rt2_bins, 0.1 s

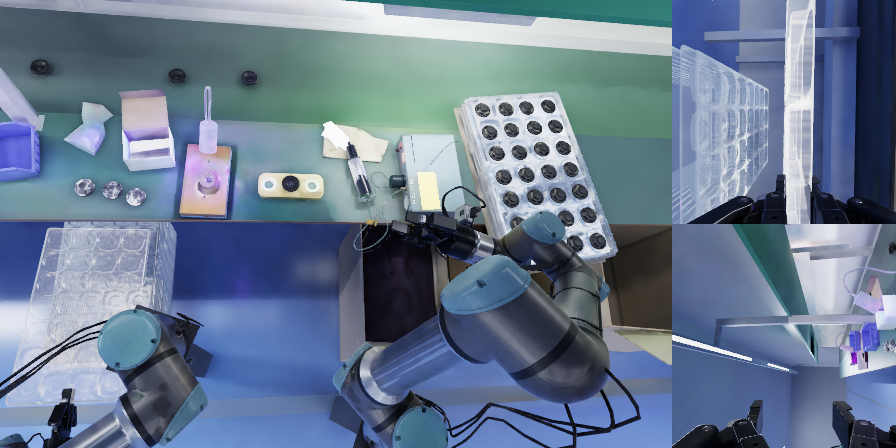R 400 -137 293, -10 97 23, -5 22 -97, 60. L -190 542 -286, 93 34 -11, 10 4 99, 19. Camera -2 20 1180, 36 -3 -93, 30 -94 14

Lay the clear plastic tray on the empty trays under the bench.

0 128 128 128 128 128 128 81 138 131 121 128 128 128 255
